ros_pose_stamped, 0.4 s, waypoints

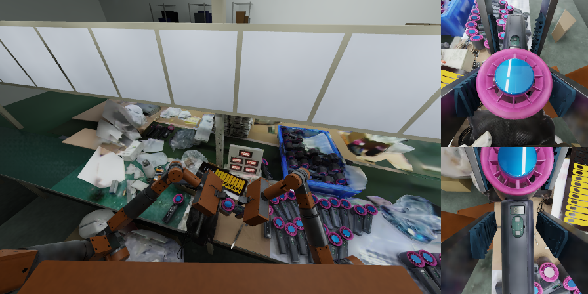R 365 -80 189, 11 48 -87, 97 -22 0, 50. L 378 -28 196, -15 -69 -71, -98 20 1, 57. Base. Camera 57 -1 821, 75 1 -66, 1 -100 0
right_pose: {position: {x: 0.3649, y: -0.0795, z: 0.1894}, orientation: {x: -0.756, y: -0.603, z: -0.199, w: 0.157}}
right_gripper: {position: 0.0495}
left_pose: {position: {x: 0.3775, y: -0.0280, z: 0.1956}, orientation: {x: 0.585, y: -0.717, z: 0.237, w: 0.296}}
left_gripper: {position: 0.0570}
base: {forward: 0.0000, left: 0.0000, turn_left: 0.000}

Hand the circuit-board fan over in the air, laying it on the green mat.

right_pose: {position: {x: 0.3541, y: -0.1037, z: 0.2208}, orientation: {x: -0.779, y: -0.572, z: -0.205, w: 0.153}}
right_gripper: {position: 0.0491}
left_pose: {position: {x: 0.3921, y: 0.0494, z: 0.2011}, orientation: {x: 0.601, y: -0.702, z: 0.247, w: 0.291}}
left_gripper: {position: 0.0158}
base: {forward: 0.0000, left: 0.0000, turn_left: -0.001}
